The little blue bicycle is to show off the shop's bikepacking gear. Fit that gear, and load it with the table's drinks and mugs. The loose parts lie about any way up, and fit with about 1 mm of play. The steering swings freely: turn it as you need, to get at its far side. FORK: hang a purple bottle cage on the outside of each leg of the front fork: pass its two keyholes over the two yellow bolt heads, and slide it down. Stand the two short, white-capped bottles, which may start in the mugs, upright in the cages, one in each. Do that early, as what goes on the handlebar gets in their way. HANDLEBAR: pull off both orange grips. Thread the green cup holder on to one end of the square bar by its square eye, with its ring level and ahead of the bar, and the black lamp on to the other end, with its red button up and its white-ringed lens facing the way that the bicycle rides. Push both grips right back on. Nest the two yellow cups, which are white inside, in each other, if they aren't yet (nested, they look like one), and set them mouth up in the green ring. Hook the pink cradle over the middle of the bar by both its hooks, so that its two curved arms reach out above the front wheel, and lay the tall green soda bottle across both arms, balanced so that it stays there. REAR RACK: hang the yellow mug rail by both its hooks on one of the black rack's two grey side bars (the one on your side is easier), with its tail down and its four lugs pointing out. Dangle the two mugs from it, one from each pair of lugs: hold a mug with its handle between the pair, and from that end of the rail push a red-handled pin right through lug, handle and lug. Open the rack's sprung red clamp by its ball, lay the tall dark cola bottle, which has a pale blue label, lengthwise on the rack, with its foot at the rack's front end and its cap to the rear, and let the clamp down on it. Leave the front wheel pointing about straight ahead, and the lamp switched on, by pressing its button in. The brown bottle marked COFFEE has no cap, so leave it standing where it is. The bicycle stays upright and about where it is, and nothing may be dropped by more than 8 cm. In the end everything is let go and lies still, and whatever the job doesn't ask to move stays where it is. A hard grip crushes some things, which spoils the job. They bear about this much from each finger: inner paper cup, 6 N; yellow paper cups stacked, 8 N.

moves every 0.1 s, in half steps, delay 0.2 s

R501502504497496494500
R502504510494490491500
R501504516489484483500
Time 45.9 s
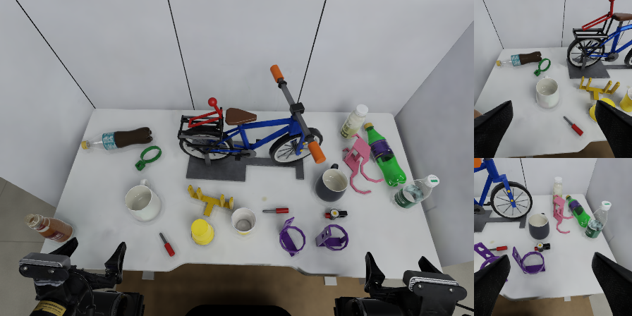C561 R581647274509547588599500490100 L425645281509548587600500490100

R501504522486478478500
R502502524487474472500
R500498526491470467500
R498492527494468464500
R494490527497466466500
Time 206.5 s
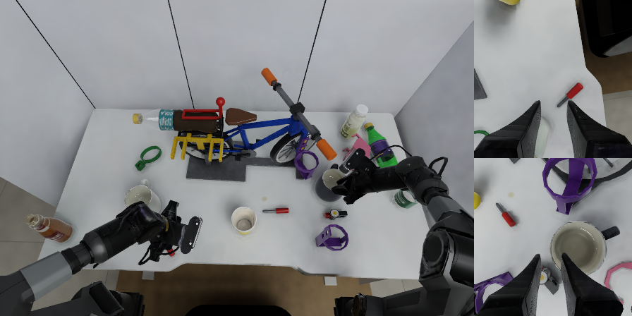C561 R572683329451584523566518573023 L456684295504599515465516408031

L493526479502548516500
L490528477501548516500
L488530478499548516500
L488530478499546516500
L487530480498540514500
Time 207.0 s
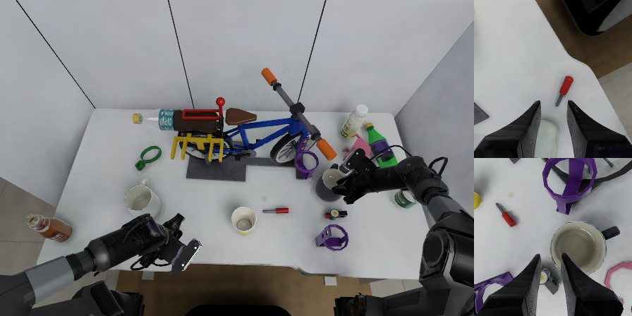C561 R572683329451584523566518573023 L453688290498599515436510424031

L487528482498534512500
L494522489497524509500
L499522494499516504500
L502522498498510502500
L502524498498508502500
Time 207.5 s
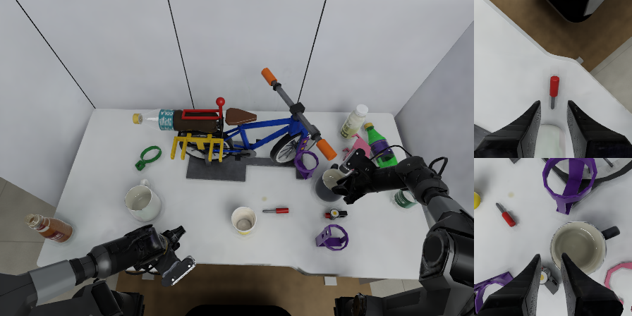C561 R572683329451584523566518573023 L450692287493599515422504437031

L502524500498508502500
L502524500498508502500
L500524500498506502500
L500518500
L502512500
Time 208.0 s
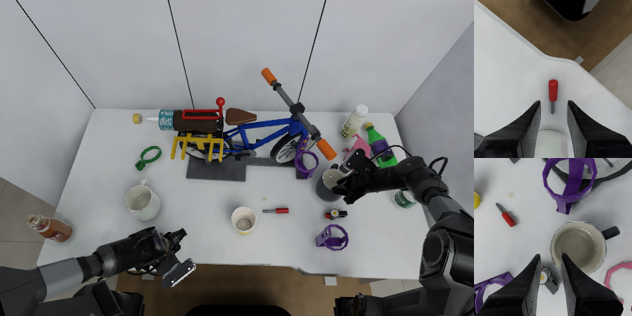C561 R572683329451584523566518573023 L450696287492599515420503440031

L502508500
L502508500
L502506500
L502506500
L502506500
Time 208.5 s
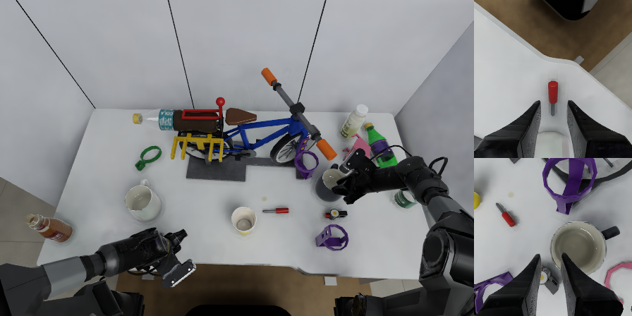C561 R572683329451584523566518573023 L450697287492599515419502441031

L500504498
hold
hold
hold
hold
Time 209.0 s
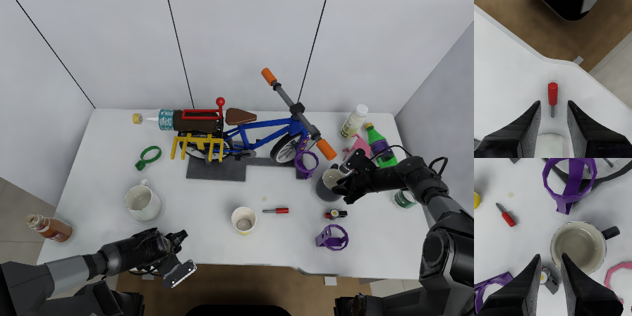C561 R572683329451584523566518573023 L450698287492599514419502441031

R492512503 L499514504500502498500
R485526508 L497530509498502498500
R481534509 L498540510
R483536505 L500538510
R484532501 L499530508
R490524498 L499520506
R491520495 L499516504
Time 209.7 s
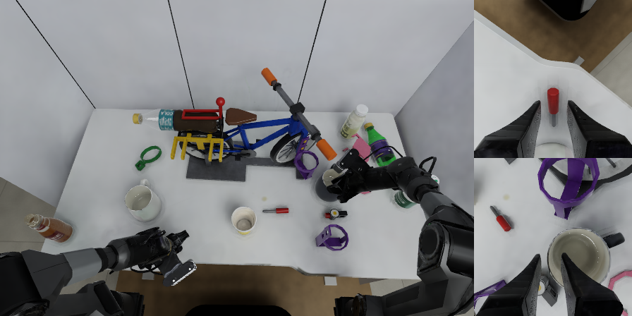C561 R569688332452584524566517573023 L449704288493599513418501443031

R491520495 L499514504
R489520496 L498516502
R489522496 L498516502
R489522496 L498518502
R491518493 L498514502
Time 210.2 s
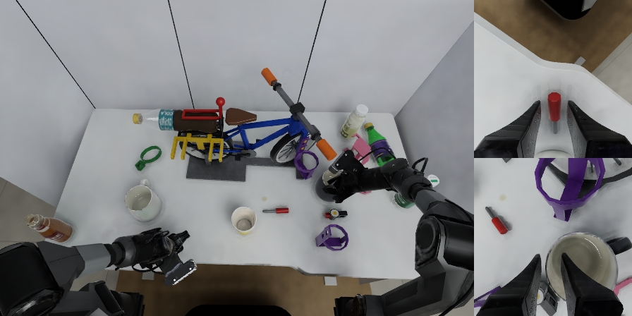C561 R567691333452584524566517573023 L449708289493599513417502444031

R495512493 L498508502
R496508490
R496508490
R496508490
R496506490
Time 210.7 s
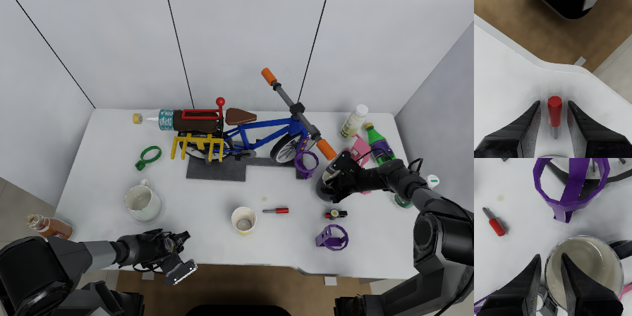C561 R566693334452584524566517573023 L449710289493599514417502444031

R499504492
R499502496500498500477 L500500500500498498475
R500502498500498500477 L500500500500498498475
R500500498500500500491 L500500500500500500488
R500500500500500500493 L502500500500500500491
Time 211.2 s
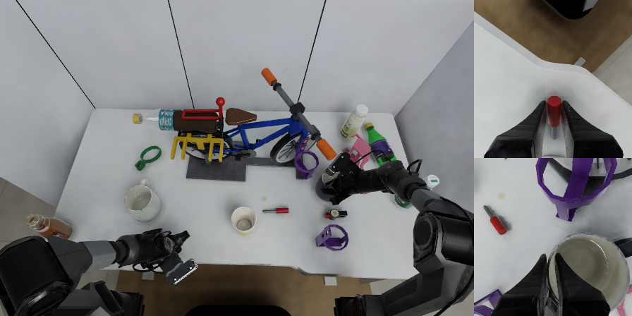C561 R566694333451584523566518573008 L449710289493599513418502442015

R500500500500500500493 L500500500500500500491
R500500500500500500493 L500500500500500500491
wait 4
R500476500 L500482500
R500454500 L498466500
R503434508504502499493 L500448500500498500490
R507416521512502498493 L500438502500494498490
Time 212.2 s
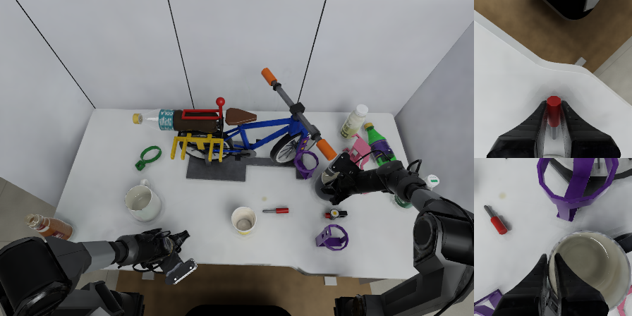C561 R566693331451585521566519573008 L449708289494599514418503442015

R515408544523504494493 L503446504497482496490
R521410553529506491493 L505456505497474492490
R523414557531508491493 L506468509498466490490
R525416559531508489493 L508472513498460488490
R528414560533510489493 L509476517498456486490
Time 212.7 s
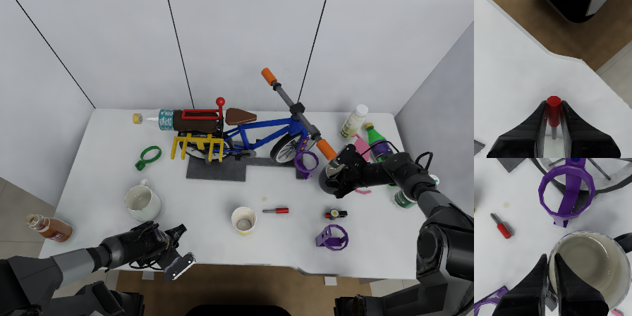C561 R567682336454584528568513572008 L450699291496599513425506434015

R530410562535510488493 L509478519498452484490
R532404564539510488493 L509478519499452484490
R532398564540512486493 L509480519499450484490
R535390565542512485493 L509480521498450484490
R535382565545514487493 L509480521498450484490
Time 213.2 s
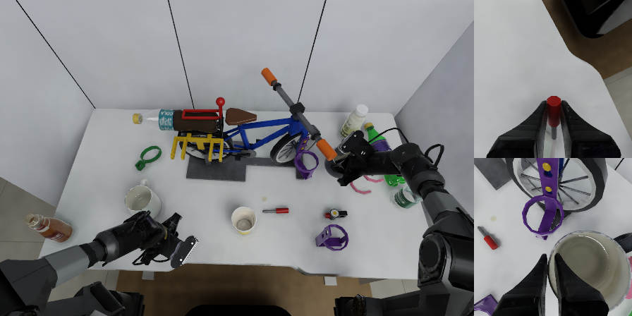C561 R570674343458582540571501571008 L451696294501599512447510416015

R526402551537510488493 L506484515498466488490
R526398549539510488493 L506486513498468488490
R526388551541512490493 L505486517498464488490
R524392547539512490493 L506486515500468490490
R524380549543512489493 L507484519500466488490
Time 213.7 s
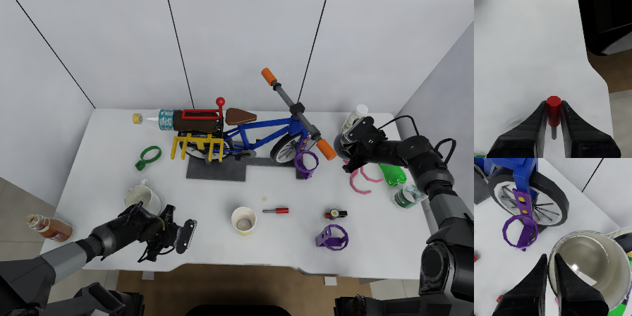C561 R575662351466576556574485565008 L451694298506599511476512404015

R524370549545512489493 L505484521500464486490
R519378544543512489493 L507484519500468488490
R517368542545512489493 L507486519500468488490
R516360540547512489493 L505484521500464486490
R515368534545510491493 L505486521500468488490
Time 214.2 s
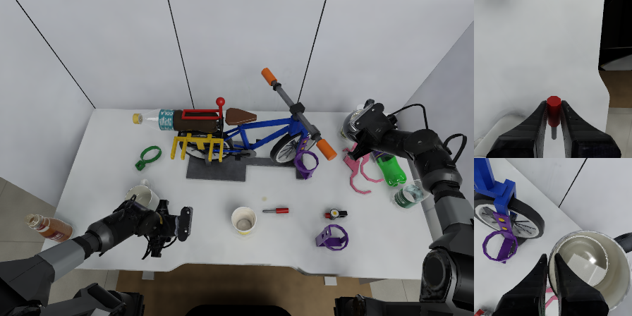C561 R577650357473567569576471558008 L451693300510599512498512401015

R515360532547512491493 L506484523500466486490
R513352530549512488493 L506484527502462486490
R510362525547510489493 L506484525502468488490
R507352521549510490493 L506484527502466486490
R505346517551510490493 L505484530502464486490
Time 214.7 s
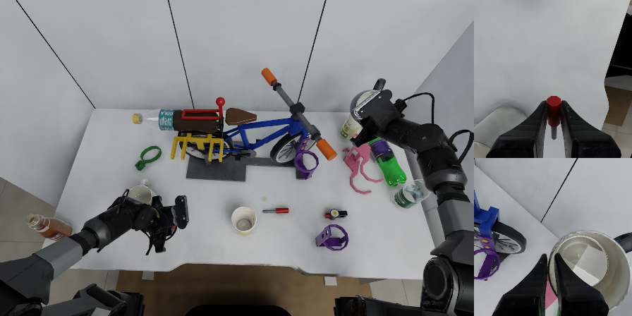C561 R578637362478555580577459549008 L451692303514598513522510403015

R502354516547510491493 L504486526502468486490
R500346510551510490493 L504486528502466486490
R495340507553510490493 L503484530502464486490
R496350503549508490493 L504484528502468488490
R490344498551508492493 L502484528502468486490
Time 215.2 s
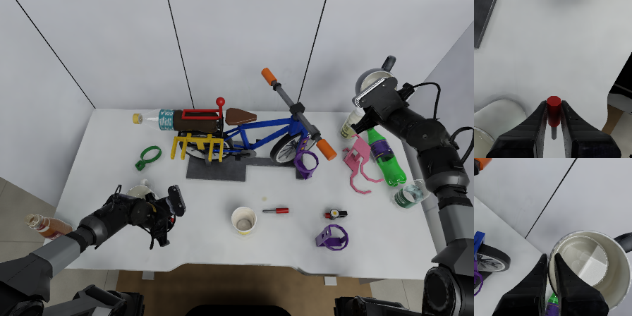C561 R576624366482541589577449539008 L450690307518597516543507410015

R483340495553506492493 L501484530502464486490
R483348493549506492493 L502484528502468486490
R475346486550506494493 L500484528502466486490
R469346481552504496493 L499482531502464486490
R470354478550504496493 L500484528502468486490
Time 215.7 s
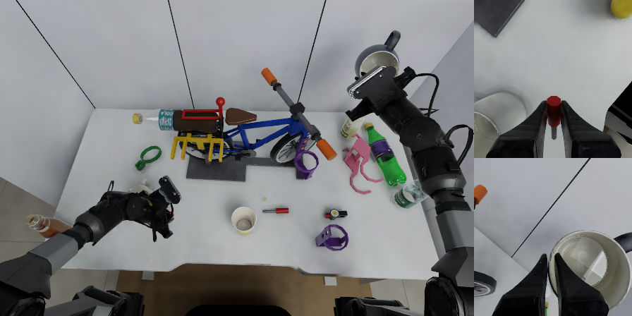C561 R571612367483527595575441530008 L449689310521596519560503420015

R463358473548502495493 L499482531502466486490
R455360471548500497493 L497482533501464484490
R461368470544502497493 L499482531502468486490
R454374465544500499493 L497482531502468486490
R449378461544498499493 L497482531501466484490
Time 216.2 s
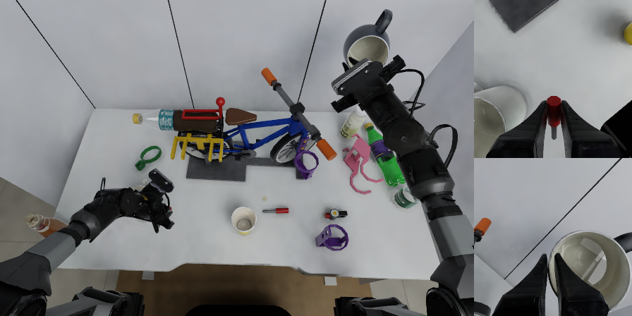C561 R557600366478510597573435523008 L447688314524594523578495438015

R456384462540498500493 L496482529502468486490
R453394461538496500493 L497480531502466486490
R447400460537496502493 L493480533501464484490
R455404460535496503493 L495482531502468486490
R453414461533496503493 L493480531501468484490
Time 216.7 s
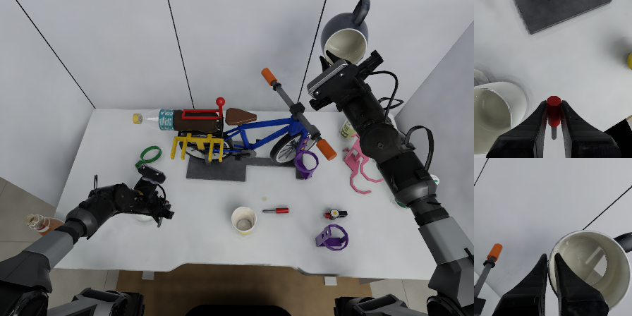C561 R543594363471500596571432521008 L446686317526593527589488456015

R454422463531496503493 L492480530502468486490
R458426464529496504493 L492480530502470486490
R477428471527500504493 L497484523502478490490
R486436476525502504493 L497484523503482491490
R490438477523502504493 L497484523503482491490
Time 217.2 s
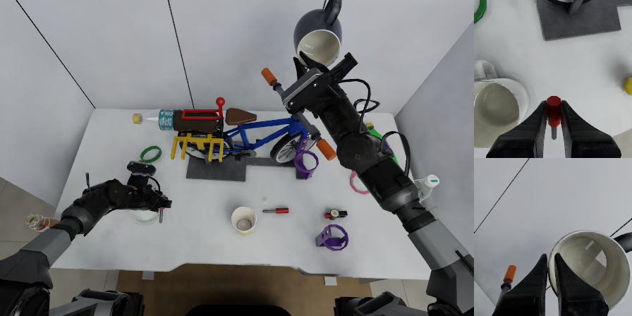C561 R529591358463493593569431522008 L444684321528591530594480474015

R490438477523502504493 L497484523505484491490
R493438479523502503493 L497484521505486491490
R497436480523502504493 L499484518505488493490
R501436482521504505493 L499486516503488493490
R501436482521504505493 L499486516503488493490
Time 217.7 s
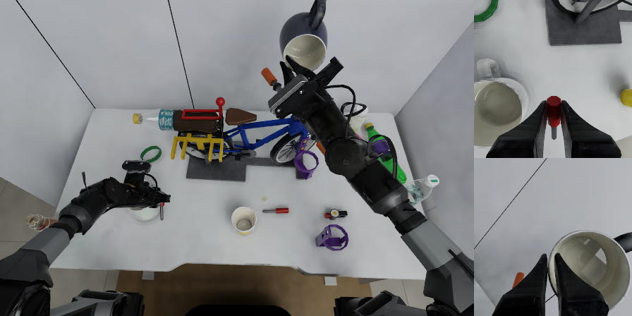C561 R524592356460492591568430523008 L443684322529590533595476483015

R503434481521504505493 L499484518503490493490
R505434483521504505493 L499484518505490495490
R510434484521506507493 L501486516503492495490
R516432485521506507493 L500488512504494497490
R520432487521506507493 L500488512504496497490
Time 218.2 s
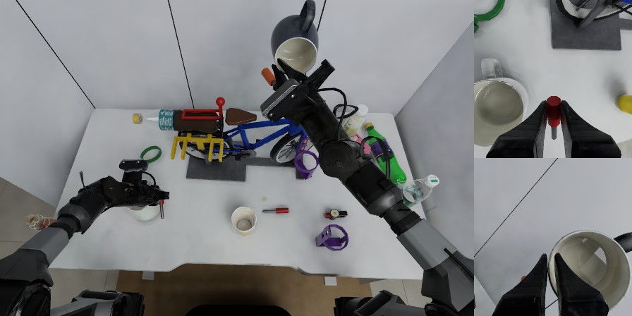C561 R520593355458492590567430525008 L442683323529590534596474488015

R522432486521508507493 L502488512
R522432486521508505493 L502488512
R522434488521508505493 L502490510
R519440489517506505493 L501494506
R514448488513504506493 L501496504
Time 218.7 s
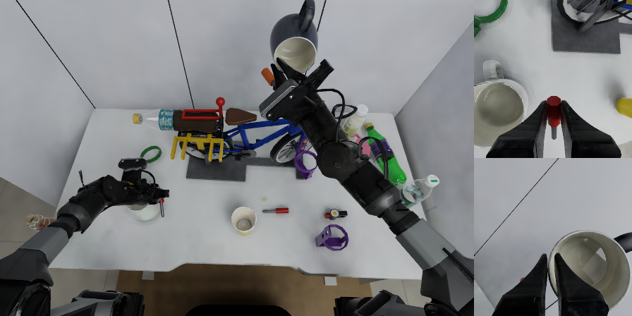C561 R520591355459489591567429522008 L443682324529589535596473489015

R510462488510502502493
R505480491
R500496498
R496504501
R496506501
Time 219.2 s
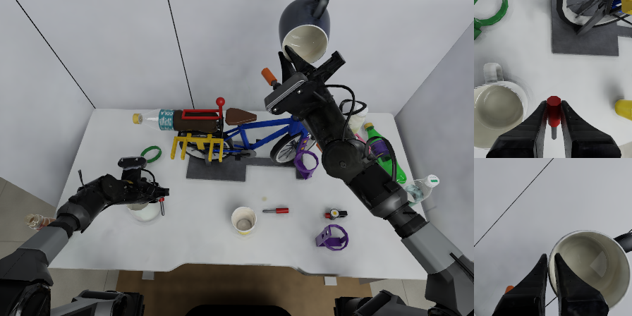C561 R523584354462482591569430515008 L443682325529589535596473489015

R496506501
R498506500
R498506502
R498506502
R498504502
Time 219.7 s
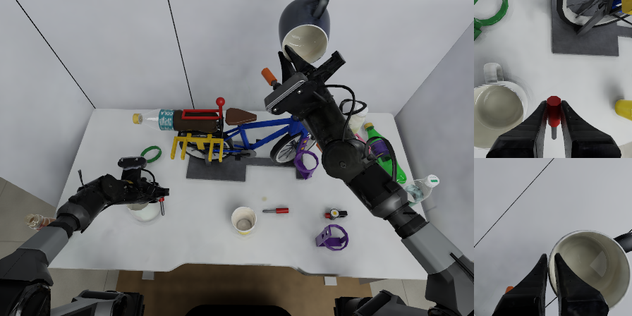C561 R522584354461482590569430515008 L443682325529589535596473489015

R498504502
R498504502
R500504502
hold
R472508492500494500493 L495496507499488494490
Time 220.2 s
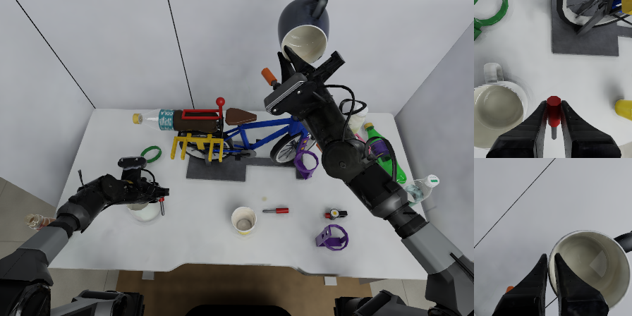C561 R522584354461482590569429516008 L443682325529589535596473489015

R443514483500490500493 L490492514498476488490
R436516482502488500493 L490490516498474486490
R430524481502488498493 L489490518500472486490
R428528481502488498493 L487488520498470484490
R438526481502492498493 L489490518498472486490
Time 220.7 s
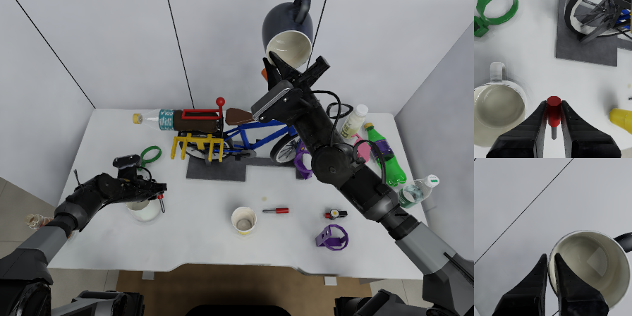C561 R513585350455482587568429520008 L441680327530587539594467502015

R434530478502490498493 L489488518498472484490
R431532476502490498493 L487490518497470482490
R442530481500492498493 L486492516498472484490
R440534477499492496493 L487490518498472484490
R435538476499490496493 L487488518497470482490
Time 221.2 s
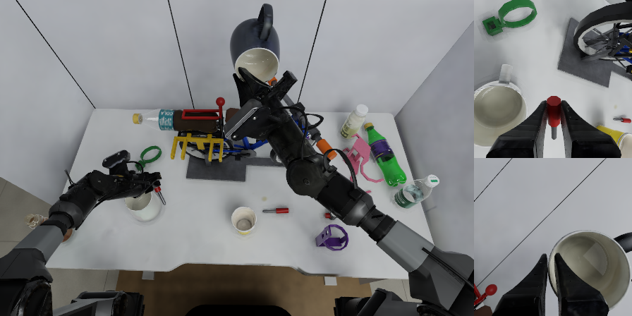C561 R498591345447482583565428526008 L438678331531584544587457522015

R444536478500492498493 L489490518498474484490
R442542477500492498493 L487490518497472482490
R437544473499492496493 L485488519497470480490
R446538476499492496493 L486490516497474482490
R443542474499492496493 L487488518497472482490
